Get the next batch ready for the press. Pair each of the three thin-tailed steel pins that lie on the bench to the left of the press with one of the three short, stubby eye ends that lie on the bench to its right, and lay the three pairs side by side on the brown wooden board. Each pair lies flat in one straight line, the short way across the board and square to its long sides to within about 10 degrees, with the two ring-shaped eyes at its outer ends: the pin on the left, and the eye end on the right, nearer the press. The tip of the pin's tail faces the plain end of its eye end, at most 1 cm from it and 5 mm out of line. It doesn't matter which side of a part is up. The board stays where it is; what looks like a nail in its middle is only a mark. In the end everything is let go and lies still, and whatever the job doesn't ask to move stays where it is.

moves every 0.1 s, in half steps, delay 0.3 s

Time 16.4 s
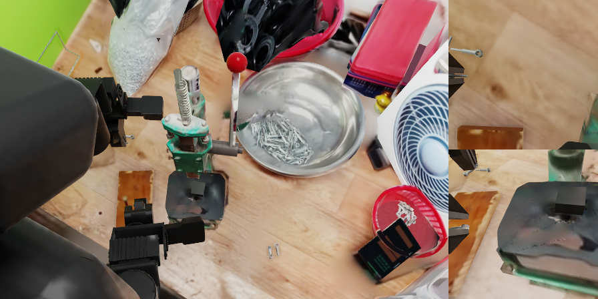C565 R449732319485575564504565424011e494662211 L433733356501600500503500400005e378659303

R500506493
R500506488
R499508484e516500499
R498506482e521500499
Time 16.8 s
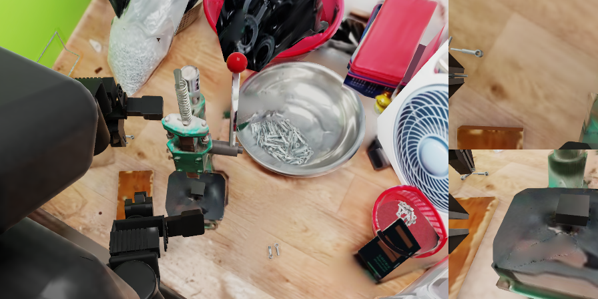C565 R449732321485574565504566425011e495663214 L433733356501600500503500400005e378659303

R499502484
R501474497
R498454501
R497466502
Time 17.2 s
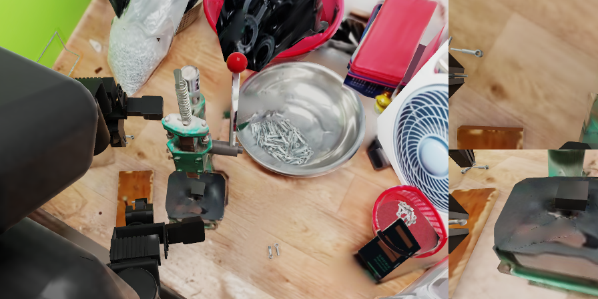C565 R449734317485575564504566425011e497663214 L433733356501600500503500400005e378659303

R496486500
R497496499
R497496499
R497496499
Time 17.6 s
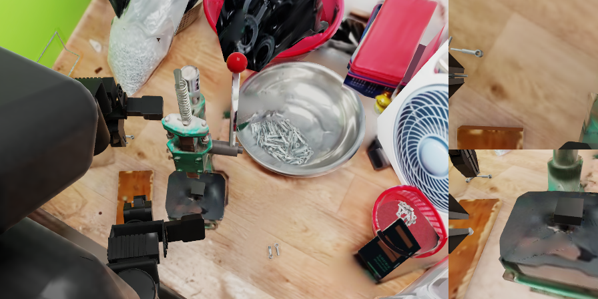C565 R449728317485575565504566425011e499662213 L433733356501600500503500400005e378659303

R498496501
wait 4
R517488482499492494500 L494494471
R535476462495484489500 L489490441
R530484472496488490500 L492498446
R534484474496486490507 L493500443
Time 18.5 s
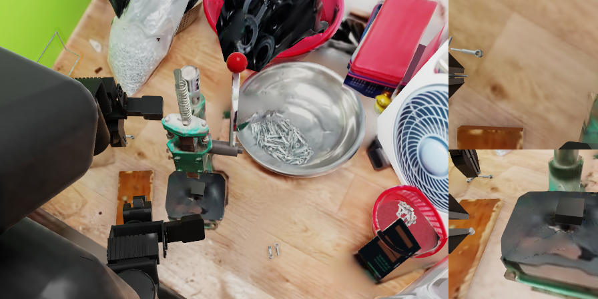C565 R450727316484575564507565425011e501662212 L433732356501600501504501400005e377659302

R544480465494480487507 L493496436
R556480465495482484505 L495498428
R555484468495480484506 L498500428
R559486466495474484505 L501500426
